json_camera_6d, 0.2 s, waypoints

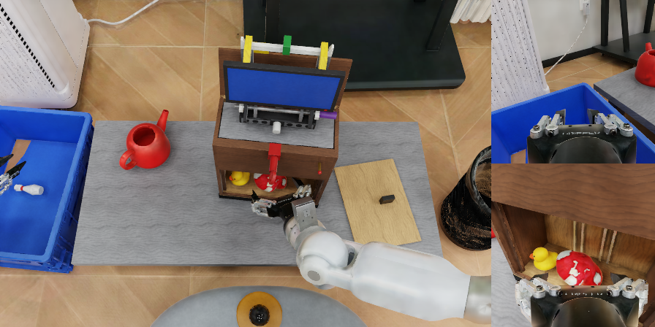R 66 49 1083, -26 -45 85, 95 -29 14, 100. L -569 -8 1092, 39 -56 73, 88 46 -11, 37. Camera 1233, 0 -43 -90
{"right": {"position": [0.066, 0.049, 1.083], "rotation": [-0.185, -0.846, -0.501, 0.948, -0.289, 0.137], "gripper": 0.100}, "left": {"position": [-0.569, -0.008, 1.092], "rotation": [0.274, -0.688, -0.672, 0.881, 0.460, -0.112], "gripper": 0.037}}

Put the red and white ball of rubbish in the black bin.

{"right": {"position": [0.064, 0.043, 1.088], "rotation": [-0.183, -0.844, -0.504, 0.948, -0.287, 0.138], "gripper": 0.101}, "left": {"position": [-0.569, -0.008, 1.092], "rotation": [0.274, -0.689, -0.671, 0.881, 0.460, -0.112], "gripper": 0.037}}
